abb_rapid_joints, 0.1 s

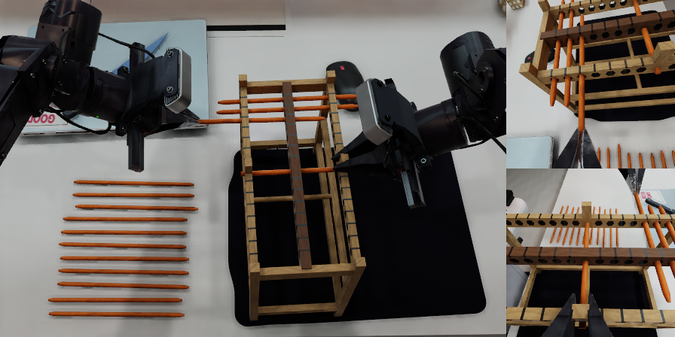R joints 2 108 95 -72 -59 -85, 359 -135 201, -2 86 -51, 100 1 -1, 12. L joints -15 117 108 -54 47 69, 437 59 194, 10 -78 -61, -99 0 -17, 5. Camera 0 2 830, 49 -3 -87, -6 -100 1
T_ROB_R: MoveAbsJ [2.0,107.6,94.7,-72.2,-59.2,-85.2], vmax, fine, tool0;
T_ROB_R: g_MoveTo 11.9;
T_ROB_L: MoveAbsJ [-14.8,116.7,108.2,-53.6,47.1,68.7], vmax, fine, tool0;
T_ROB_L: g_MoveTo 4.7;

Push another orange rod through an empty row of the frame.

T_ROB_R: MoveAbsJ [1.9,107.6,94.7,-72.2,-59.3,-85.2], vmax, fine, tool0;
T_ROB_R: g_MoveTo 0.0;
T_ROB_L: MoveAbsJ [-18.5,118.1,109.3,-49.9,45.3,63.9], vmax, fine, tool0;
T_ROB_L: g_MoveTo 0.0;
